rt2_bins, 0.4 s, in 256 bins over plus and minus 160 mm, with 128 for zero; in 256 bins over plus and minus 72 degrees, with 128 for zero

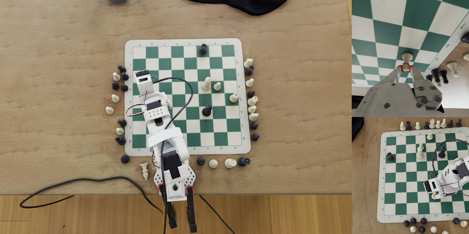R 199 54 37, 42 10 -90, -19 98 2, 11. Camera 1 0 715, 20 -2 -98, -7 -100 1

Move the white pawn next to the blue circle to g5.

0 129 125 129 128 128 128 202
